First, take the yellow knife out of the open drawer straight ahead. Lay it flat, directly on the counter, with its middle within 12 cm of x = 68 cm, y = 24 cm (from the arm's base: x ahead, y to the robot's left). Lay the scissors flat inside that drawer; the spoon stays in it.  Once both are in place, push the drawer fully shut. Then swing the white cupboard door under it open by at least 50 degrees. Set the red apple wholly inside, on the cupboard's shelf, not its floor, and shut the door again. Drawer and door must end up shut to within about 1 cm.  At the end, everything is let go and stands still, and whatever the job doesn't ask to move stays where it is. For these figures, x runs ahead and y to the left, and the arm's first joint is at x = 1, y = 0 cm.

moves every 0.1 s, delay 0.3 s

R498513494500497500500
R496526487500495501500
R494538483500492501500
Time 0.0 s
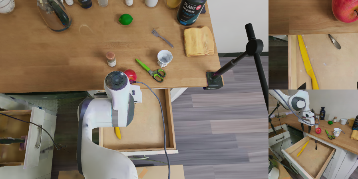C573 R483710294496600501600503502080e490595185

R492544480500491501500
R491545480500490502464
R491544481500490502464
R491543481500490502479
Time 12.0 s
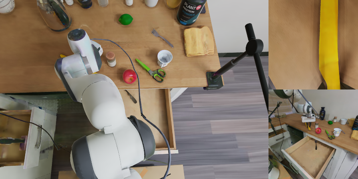C573 R442728343497600495549506587023e486618243

R496503505
R499502503
R501501502
hold
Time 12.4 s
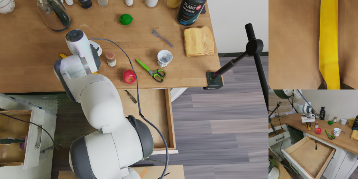C573 R441729344498600497550503586023e485619244

hold
hold
hold
hold
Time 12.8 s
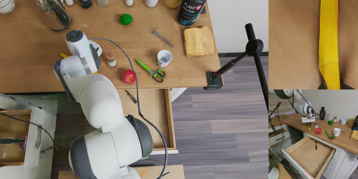C573 R441729345498600498551503586023e485619244

R499499499500500500522
R500499499500500500522
R500500499500500500517
hold
hold
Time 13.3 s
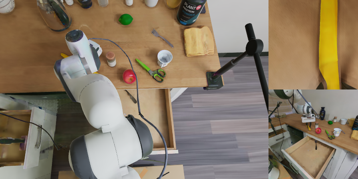C573 R441729345498600498551503586042e485619244

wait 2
R500488499
R500476499
R501453499
R503434496
R517427494
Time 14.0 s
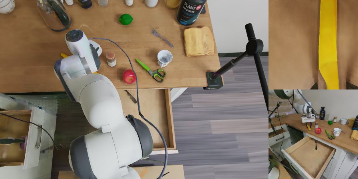C573 R441728346498600499551502586043e485618243

R530428492498501501500
R540448490497502501500
R545468490497502501500
R545486489497501502500
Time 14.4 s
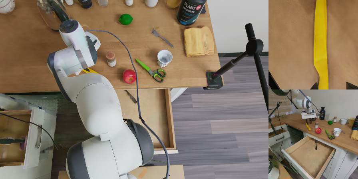C573 R444710347500600501553499585043e485615239

R545497488497500502500
R546501486497500502500
R546500487498501502500
R545498487
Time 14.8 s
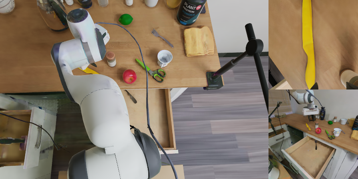C573 R457702347501600500556499583043e489611234

R545497488499501502500
R544496489
R544497489500501502500
R543497490
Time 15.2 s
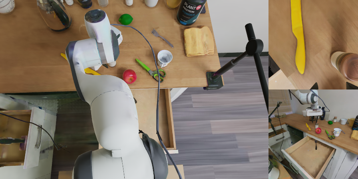C573 R472703346501600499559500581043e492609232

R543497490501501503500
R543497490501501503500
R543497490
R543497490501500503500
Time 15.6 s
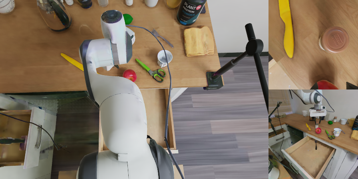C573 R486702345502600499562500579043e495608230

R543498491501501503500
R543498491
R542498492501501503500
R542497492
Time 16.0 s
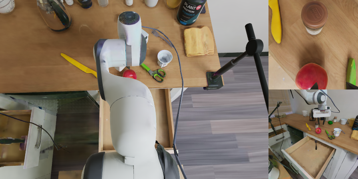C573 R501702344502600499565500576043e498607228

R539497493501500502500
R527497494
R522497495501500503500
R518496496501499503500
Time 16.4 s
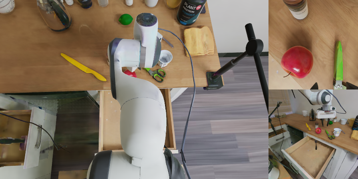C573 R515703343502600499567499574043e500607228

R518496496501499503500
R516496497501499503500
R512496498501499503500
R509496499501498503500
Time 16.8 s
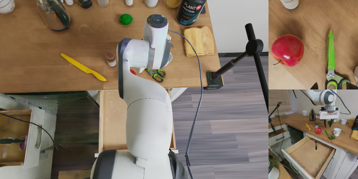C573 R523703342503600499569499573043e502607227

R508496500501498503500
R508497500501498503500
R509497500501498504500
R509498500501498504500
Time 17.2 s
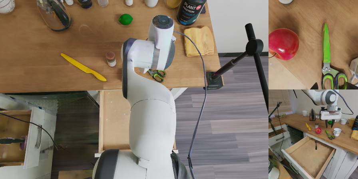C573 R526702341503600499569498572043e503607227

R507498500501498504500
R504498501501498503500
R500498501501498503500
R499498502501497503500
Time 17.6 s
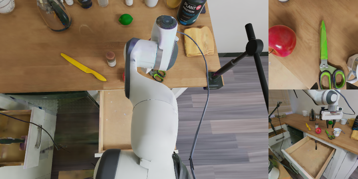C573 R529702341503600500570498571043e503607227

R499498502501497503500
R499498502501497503500
R500499501500498503500
hold
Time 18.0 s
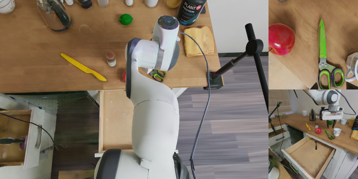C573 R530702341502600500570499572043e503607227

hold
hold
hold
hold
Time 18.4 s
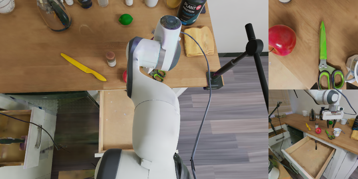C573 R530702341500600501568499573043e504607227

hold
R493511505
R487521510
R482530514
R479535519
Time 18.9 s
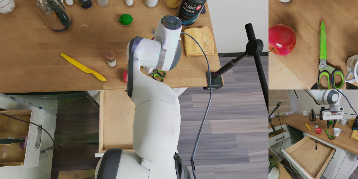C573 R530702341500600500568500573043e504608228

R478536521501503499500
R480534522502504498500
R486523517502503498500
R494522512502503497500
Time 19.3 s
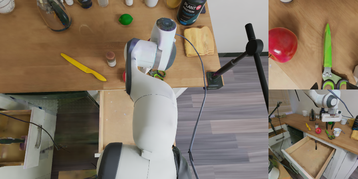C573 R524711344498600498567503574043e504611232

R499521508502503497500
R502521506502503497500
R502516504501503496500
R502515503501502496500
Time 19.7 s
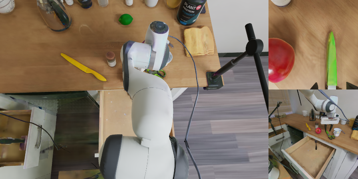C573 R520719347497600499567503574043e504614237

R502512503502502496500
R501511503502502497500
R501511502502502497500
R501511501502502497500
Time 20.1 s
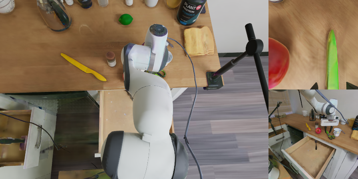C573 R521724348497600499568503574043e505616239

R501512500502502496500
R501512500501502496500
R501509499501502496500
R501506499501502497500
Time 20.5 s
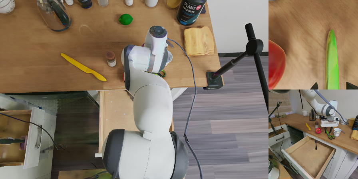C573 R521727349497600499568503574043e506617240

R501503500502503497500
R501501500502503497500
R501501500502502497500
R501501499502502497500
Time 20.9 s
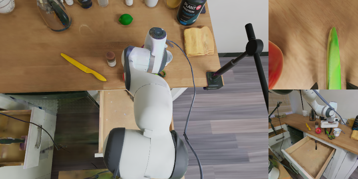C573 R521729348497600498567503574043e506618240

R500501498501502497500
R499500498
R498498498
R499497498
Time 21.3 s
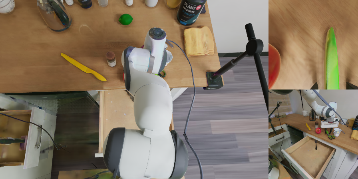C573 R521730349499600500569501573043e506618241

R500497498
R501497498
R501498498
R501499498
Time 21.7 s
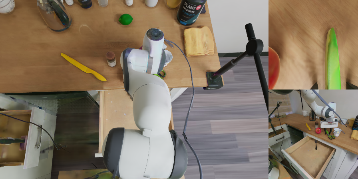C573 R521730349500600500569500572043e505617240

hold
hold
hold
hold
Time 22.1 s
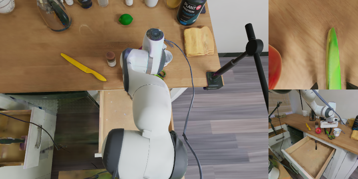C573 R521729348500600500569500572043e505617240

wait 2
R500500501500500500460
R500500501500500500460
R500500501500500500472
R500500501500500500481
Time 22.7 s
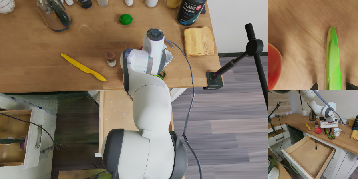C573 R521729348500600500569500572028e505617240

R500500501500500500481
R500500501500500500481
R502492491
R503484482
R505466468
R507450456
R505454448500504501490
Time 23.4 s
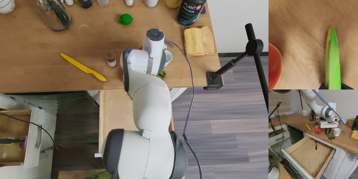C573 R521729347500600500569500572020e505615238

R502465442500508502490
R499481440499511502490
R498493441499513502490
R498499444500514502490
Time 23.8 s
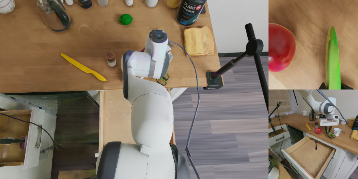C573 R524717337502600501572498569020e503608228

R498500447501515502490
R499499448502515502490
R499497449502515501490
R499496450502515501490
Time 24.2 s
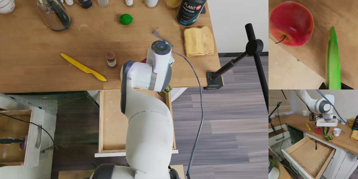C573 R525717321501600498580500560020e499602217

R498496450503515501490
R498498451503516501490
R499501451503517501490
R499508454502518501490
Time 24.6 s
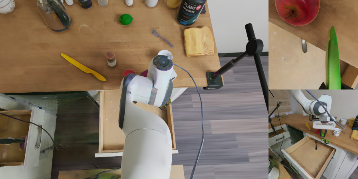C573 R525718307501600498588500547020e496598207

R500514457502518501490
R499524465502516501490
R499531473502514501490
R499537483502512501490
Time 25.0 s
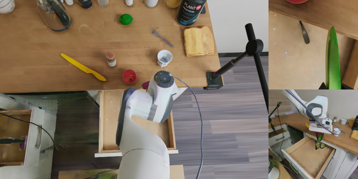C573 R526721293501600498595500532020e493596198

R499540491502511501490
R500544498502510501490
R501547503501509501490
R502549505500509501490
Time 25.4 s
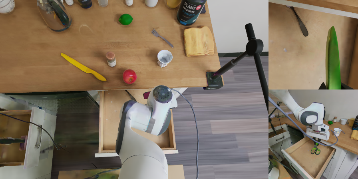C573 R525731285501600499598499520020e494596198

R502550506500508501490
R503551507500508500490
R503552506500508500490
R504552506500507500490
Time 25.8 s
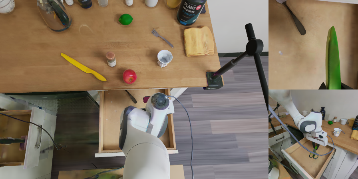C573 R525744284500600500599500512020e498598207

R504552507500506500490
R504538508499504500490
R503535510
R503531511
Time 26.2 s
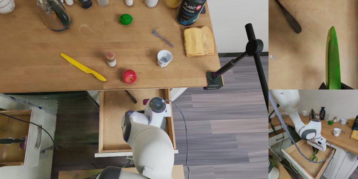C573 R525759283501600501600499505020e503603218

R503530511
R503524509
R503522509
R503520509
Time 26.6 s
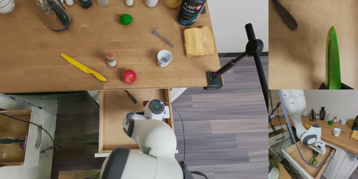C573 R525767283500600500600500504020e507608227

R503518508
R503517508
R503516507
R503515508
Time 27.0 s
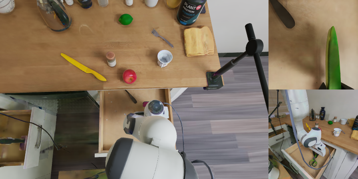C573 R525772283500600500600500504020e508611232

R503514507
R503513507
R502510507
R502508507
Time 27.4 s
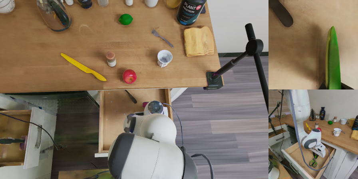C573 R525776283500600500600500504020e509614235

R502506507
R503505507
R503504506
R503504506
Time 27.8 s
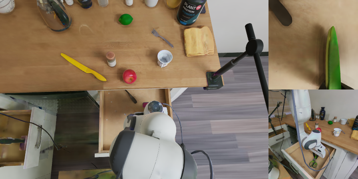C573 R525777284500600500600500504020e510615236

R502504505
R501503504
R500502502
hold
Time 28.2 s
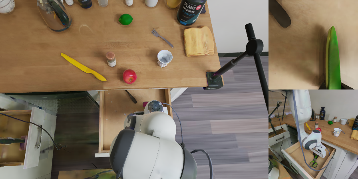C573 R525778285500600500600500503020e510615237

hold
hold
hold
R500499499501500500527
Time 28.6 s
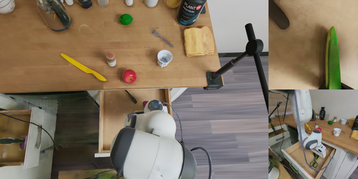C573 R525779285500600500600500503020e510616238

R500499499501500500527
R500499499500500501520
R500499497
R500499497
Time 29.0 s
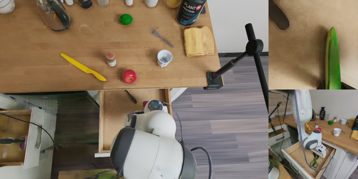C573 R526778286501600500600499503043e510616238

R499499497
R498499498
R498487498
R499475498
